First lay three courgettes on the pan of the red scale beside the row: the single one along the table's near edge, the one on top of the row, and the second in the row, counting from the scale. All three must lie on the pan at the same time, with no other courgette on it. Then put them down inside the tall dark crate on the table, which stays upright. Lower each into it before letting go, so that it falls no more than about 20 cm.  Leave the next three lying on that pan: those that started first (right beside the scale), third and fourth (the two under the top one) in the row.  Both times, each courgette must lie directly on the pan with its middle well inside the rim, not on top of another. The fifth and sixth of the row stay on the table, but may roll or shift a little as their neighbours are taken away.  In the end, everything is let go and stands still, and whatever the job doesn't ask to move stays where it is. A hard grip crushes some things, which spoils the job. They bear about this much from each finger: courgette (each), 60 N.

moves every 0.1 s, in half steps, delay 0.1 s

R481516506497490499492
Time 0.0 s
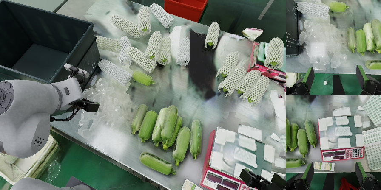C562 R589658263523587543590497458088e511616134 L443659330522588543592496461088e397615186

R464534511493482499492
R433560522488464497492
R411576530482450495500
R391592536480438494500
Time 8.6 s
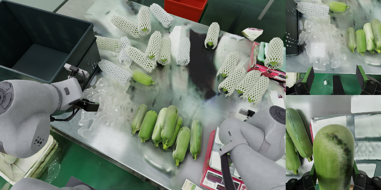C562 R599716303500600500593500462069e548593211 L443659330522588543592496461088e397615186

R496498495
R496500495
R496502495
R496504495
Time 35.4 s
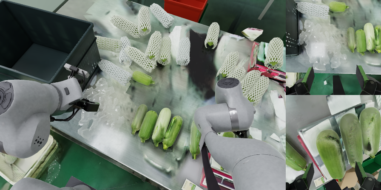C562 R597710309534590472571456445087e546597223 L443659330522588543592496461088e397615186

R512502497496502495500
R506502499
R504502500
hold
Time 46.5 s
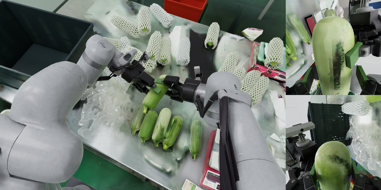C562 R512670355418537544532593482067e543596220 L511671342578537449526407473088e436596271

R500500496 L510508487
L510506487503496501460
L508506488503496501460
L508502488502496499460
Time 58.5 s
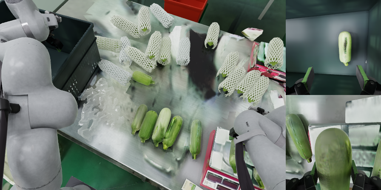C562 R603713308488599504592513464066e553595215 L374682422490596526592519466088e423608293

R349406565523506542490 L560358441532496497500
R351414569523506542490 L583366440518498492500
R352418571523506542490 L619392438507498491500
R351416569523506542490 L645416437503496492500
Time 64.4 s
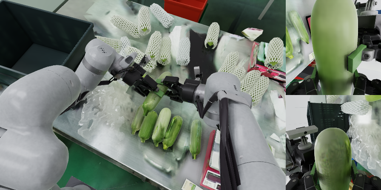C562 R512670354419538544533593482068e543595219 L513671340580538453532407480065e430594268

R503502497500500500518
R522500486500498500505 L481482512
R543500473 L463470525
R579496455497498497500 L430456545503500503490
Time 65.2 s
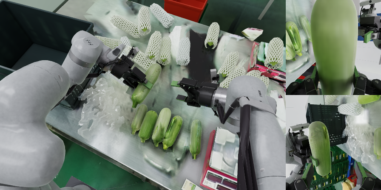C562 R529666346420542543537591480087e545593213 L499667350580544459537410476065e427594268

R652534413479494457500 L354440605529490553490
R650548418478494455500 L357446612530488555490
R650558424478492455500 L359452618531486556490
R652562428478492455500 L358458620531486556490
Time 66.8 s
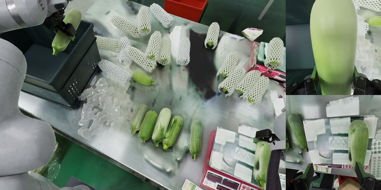C562 R624694295490599505592511462087e553592206 L406649407503596527593507464065e421594271

R583586479491492484500 L320500578510492524490
R557574491494492492500 L321520580503498518490
R542562497495490493500 L325534589503500512490
R529544503496490495500 L354576590500500511490
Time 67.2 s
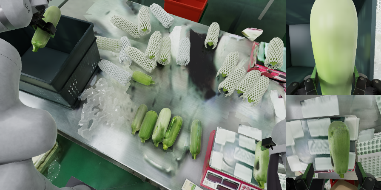C562 R634703290498600502592502461087e556594210 L381651413494594532594516469065e419597277

R522532506497488497500 L378612586500500511490
R518526507497488497500 L424648572492502506490
R518524507497488497500 L457668558483502501490
R517524508497488497500 L480674544475502498490
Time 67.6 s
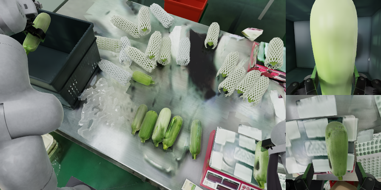C562 R635705290498600501592502460087e557595211 L363669420492595530594517470065e417605290

R517524508497488497500 L488674538474504496490
R516522506497490497500 L490674533471504493490
R512516508497494499500 L491676526470504491490
R508508508 L489664524470502491490
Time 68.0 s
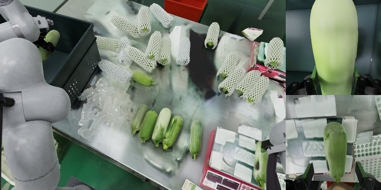C562 R636708290500600500593500464087e558595212 L363696421495598517594510468065e416616302

R506498508 L489654524473502492490
R502494506 L489626524477502492490
R500494500 L490604522482502495490
R497496497 L491572519489500496490
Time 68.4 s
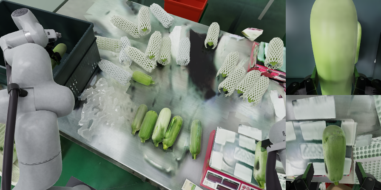C562 R638708291500600500594500465087e559596214 L362718422498600503594503466065e412629312

R496498495 L492550517494500496490
R494498496 L495526513
R494498496 L496512511
R494498496 L497506508
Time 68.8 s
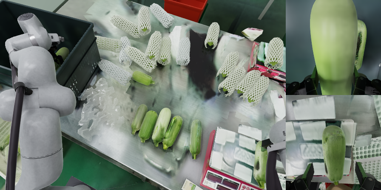C562 R638708291500600500594500465087e559596214 L362725423498600501594502465065e411635315

R497498497 L496506506
R497496497 L495510504498498494490
R497496499 L494510507
R497496499 L496506511
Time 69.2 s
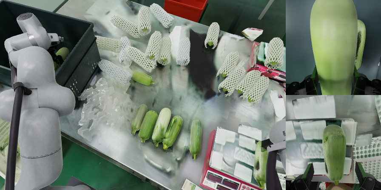C562 R638708291500600499594500465087e559596214 L362726423500600500594500465065e410636315

R497496499 L498502510
R497496499 L503498507
R497496499 L504496505
R497496499 L504494500
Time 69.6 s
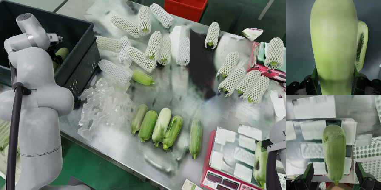C562 R638708291500600499594500465087e559596214 L361727424501600500594499465065e408638316

R497496499 L501496497
L500498496
L500500496
L500500496
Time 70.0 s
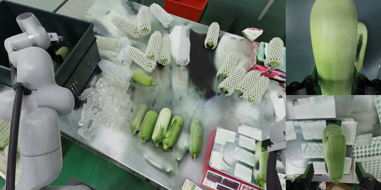C562 R638708291500600500594500465087e559596213 L361726425501600500594500465065e408638316

L500500496
L500500496
L500500496
L500500496
L500500496
L500500496
L500500496
L500498496
L500498496
L501498497
L501496497
L501496497
L501496497
hold
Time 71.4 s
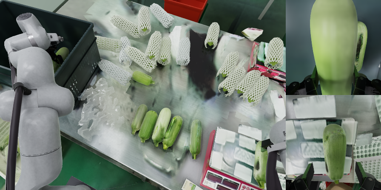C562 R637708291499600499594500465087e559596213 L361727424501600500594499466065e408638316

hold
hold
hold
L497502503
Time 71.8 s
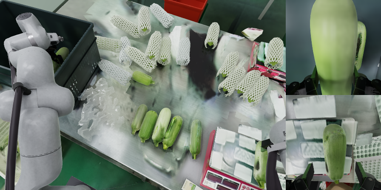C562 R637708291499600499594500465087e559596213 L362726424501600500594499466065e408637316

L497502503
R502530499 L497500503501500502523
R502560499 L497502503501500502523
R502588499 L498476501503500503523
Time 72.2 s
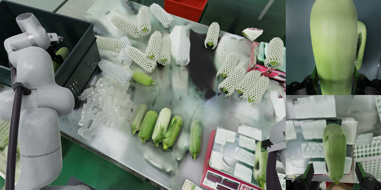C562 R637709290500600500594500465087e559596213 L362726424501600500594499466068e408637316

R505608502 L501454497505500502517
R509600507 L502420490511500504500
R511586510 L505396482516500506500
R513568514 L508370473521500508500
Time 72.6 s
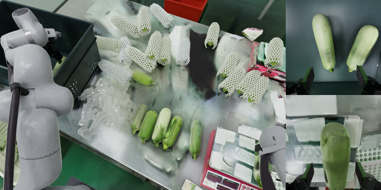C562 R636720289500600499594499465087e561597216 L361716426499600506594503466088e410632313

R513554514 L511354465524502509500
R513538514 L513346460526502509500
R512528512 L514344457526502510500
R509520511 L522346456524502509500
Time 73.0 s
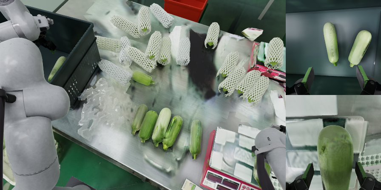C562 R636726289501600498594499465087e563599219 L361691426494598521594513468088e414616302

R509518511 L531350456522502510500
R509518511503502503460 L561364454513502505500
R511516510503500501460 L587376454506500504500
R510512509501498502460 L622410449
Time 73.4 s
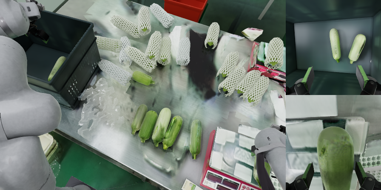C562 R636727289500600499593499464080e563600219 L366665420491594533593520469088e416603287

R509508507501498502460 L646438444
R505506507498498501460 L662474441494500502500
R505504507498498501460 L669496438494500502500
R500480509498498501460 L673508436486504488500
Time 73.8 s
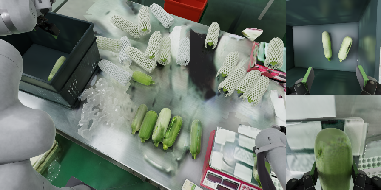C562 R637728290500600500593500464068e564600220 L387654414490593534593521470088e419596274

R491454510 L673510436478508475500
R464420522500498504490 L665506433469512463500
R436388534502500506490 L667504437465512454500
R396368552509502516490 L667502437463512449500
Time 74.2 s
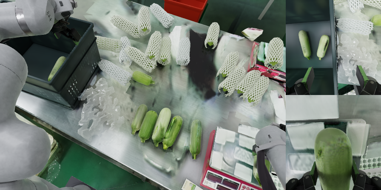C562 R636726292499600499594501465068e563600220 L413655403505597524594504465088e420593267

R361358560514506527490 L667500438462516447500
R335366563518508536490 L663504434462518447500
R328380561519508538490 L659508434463518449500
R330396560519508538490 L653516430463518449500
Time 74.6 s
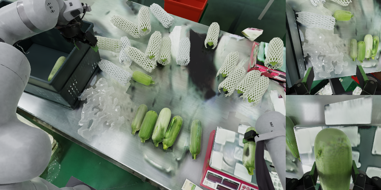C562 R617712304484598507592518465068e558597216 L439655389534594504588470462088e421593267

R330406560517508539490 L649522422463518449500
R330410560517508539490 L644528414464518446500
R330410560517506539490 L640532407463518444500
R330408560517506540490 L638530401462518442500
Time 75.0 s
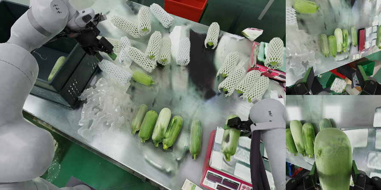C562 R592703316464592517585540465068e554595214 L462657376557580483573441465088e422593268

R329406559517506540490 L636528397462516442500
R331404558517506540490 L626526404465514445500
R331404558517506540490 L617522412470514450500
R330404556517506540490 L596518430475512458500
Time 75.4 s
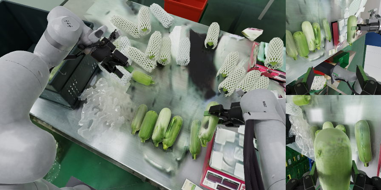C562 R568695329445579527573561468068e551595215 L483661359575556465550417474088e423593268

R330404556517506540490 L580514444479510466500
R330406556517504540490 L557510466487506475500
R332410555519504540490 L542508482493504483500
R341416556519504538490 L526504495498502490500
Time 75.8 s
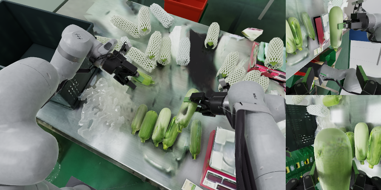C562 R542685341430562535556578472068e548595216 L494663349580541456536409482088e424593268

R352424555518504536490 L519500503499502494500
R375438548515504529490 L515498509
R395446543513504525490 L513498510
R425454533510502518490 L511498510
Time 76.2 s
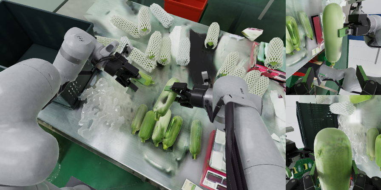C562 R520676350421545542540589479068e545595218 L495663347580539456535408482088e424593268

R446458526508502514490 L511498510
R470464517506502508490 L508500509
R485466511504502505490 L507502510
R492470506 L502504510
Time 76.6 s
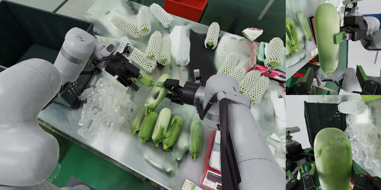C562 R513675353419539544534592481068e545596220 L497663347581538456534408482088e425593268

R491470504 L498504512
R490470502 L498502510
R490470502 L497498508
R491472500 L500496504
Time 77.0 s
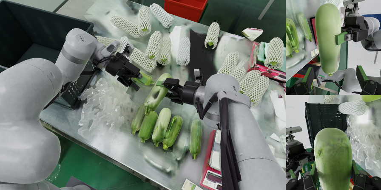C562 R512674354419538544533592481068e545596220 L497664348581538456533407482088e425594269

R494478496
R497486493
R500490491
R502492490
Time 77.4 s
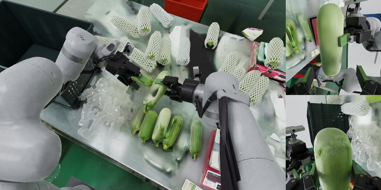C562 R511672355419537545533593483068e544596220 L497663349581538456533407482088e425594270

R502494490
R500498489
R498502490
R498504490
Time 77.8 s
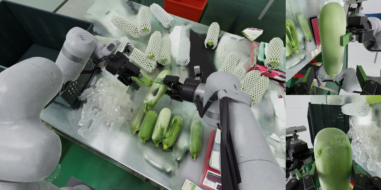C562 R512670355419537545533593483068e544595219 L497663349581538455533407482088e425594270

R499504492
R500502496
hold
hold
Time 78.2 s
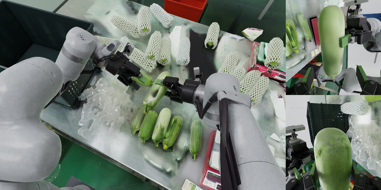C562 R511671354419538545533593482068e544595219 L497663349581538455533407482088e425594270

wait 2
L519516488500500500500
L539530474502500499500
L566542461504500498500
L584550453507498497500
L578544458507498497500
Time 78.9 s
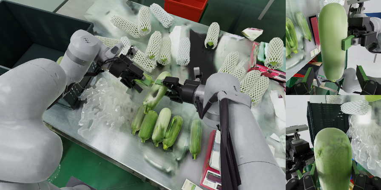C562 R511671354419538545533593482068e544595219 L502666346581537454533407482088e426594270

L562534462507498497500
L542522471507496497500
L530516478507496497500
L519510483507496497500
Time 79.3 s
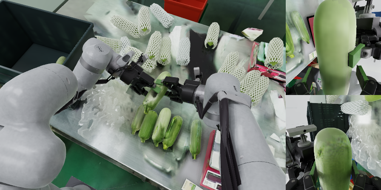C562 R511671354419538545533593482068e544595219 L511671341581537454532407482088e428594269

L512506486507496497500
L507502491507496497500
L505502491508496499500
L505502491508496499460
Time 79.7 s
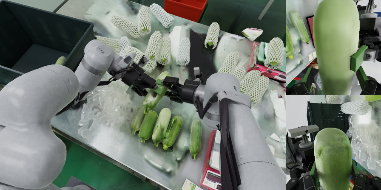C562 R511671354419538545533593482068e544595219 L512672341581537454532407482088e429594269

L505502491508496499460
L504498489507496497460
L502496490506498498460
L498500490504500498460
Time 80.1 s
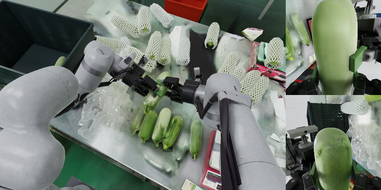C562 R512671354419538545533593482068e544595219 L513672341582537456532407481065e428594268

L499502492502502499460
R500500504500500500520 L499502492502502499460
R502502504500500500520 L501502493
R502502504500500500520 L501502493
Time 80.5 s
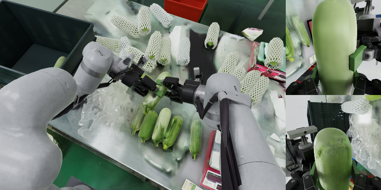C562 R511671353418537544532593482069e544595219 L513672341583537458532407480065e427593267

R502502504500500500516 L499500494
R524500490 L476484515
R544494476 L454472529
R579502455498500494484 L417458551501500508490
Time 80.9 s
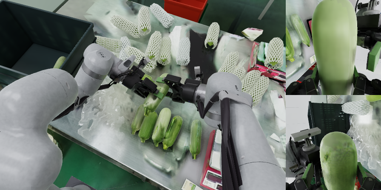C562 R512669354418537545532593482087e544595218 L513673340582537457531407479065e427593266

R603514436496498491484 L389444566506500513490
R607548421486492469484 L362430590514496527490
R602578414478488449500 L350422606521492539490
R585602420474486435500 L346422617525488548490
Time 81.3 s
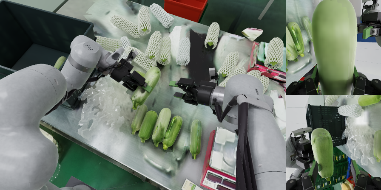C562 R528669348421543543539590481071e546594215 L498670348580545461538411474065e425593266

R573612427472486429500 L348424622529486553490
R564624435473486427500 L352432627530484555490
R561632439475486426500 L353440633530484555490
R554638444475486426500 L352446636530482555490
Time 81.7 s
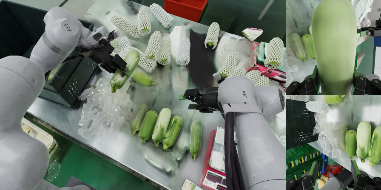C562 R541682339439573530568568474071e545593213 L476661363569568475559428463065e421592263

R552640445475484428500 L349448639528482555490
R551640447475484428500 L343454642529480557490
R552642449473482429500 L339458642529480557490
R554644453473482429500 L334466640531480556490
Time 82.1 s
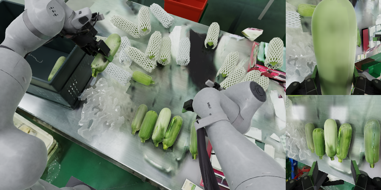C562 R551699332470594516590534471071e544593214 L454655379550586493577452458065e420592264

R552648458473480429500 L330470635531480556490
R550650463472480431500 L324474626531478556490
R548650466473480433500 L319474620531478556490
R541636474479484452500 L315476611531478556490
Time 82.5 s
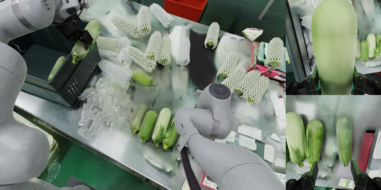C562 R560716325507600502597494475071e543595219 L430652394526596512589481458065e420593267

R533624481487486471500 L310478604533478556490
R524598485492488486500 L307482599527480547490
R520576487495490493500 L308486594524482540490
R510552489496492495500 L307504588514486527490
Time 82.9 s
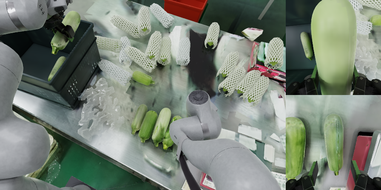C562 R565731323522597496595478479071e544599227 L404651407502596528593509464065e419594269

R502536490497492497500 L307518588509492520490
R498530490497492497500 L326556586504494514490
R496528491497490497500 L349588589504496509490
R496528491497490497500 L394630577495498504490
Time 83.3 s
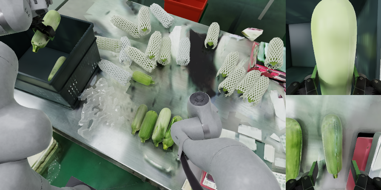C562 R566733323522597496595478479071e544600229 L379657413493595532593517468065e417597277

R496528491497490497500 L429654563487498501490
R496526491497492497500 L461668552480498498490
R497522493497494499500 L479670546476500495490
R498512496 L484668544475500493490
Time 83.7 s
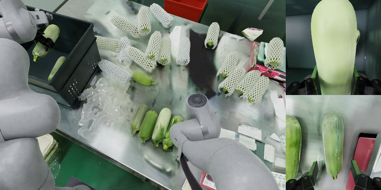C562 R566735322523597496595476482071e544601230 L369682417493597523593514467065e416605290

L484670538473500492490
L481660532472498490490
R503494501 L480652530474498490490
R501494502 L481624532479498492490
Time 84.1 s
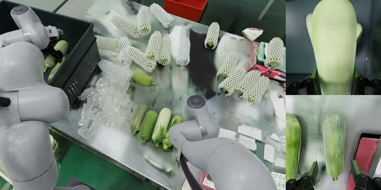C562 R565737321523597495596476483071e544601231 L370708418496600509594506466065e414616302

R500494500 L480602530483500492490
R500494500 L484568529489500494490
R500494500 L485544526494498496490
R500494500 L486518523
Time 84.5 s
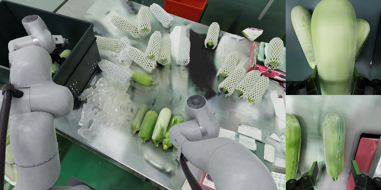C562 R565737321523597495596476482071e544601231 L369725419498600500594502465065e412626310

R500494500 L488504518
R500494500 L487498516499498494490
R500494500 L488498514499498494490
R500496500 L488500514499498494490
